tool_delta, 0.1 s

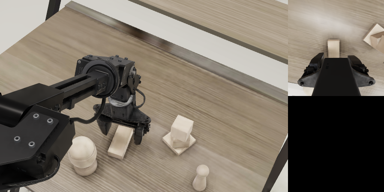R -39 552 359, -1 100 -1, 96 1 -30, 51. Camera 601, 0 78 62, 100 0 0

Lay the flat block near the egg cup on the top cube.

R499494510501500500501
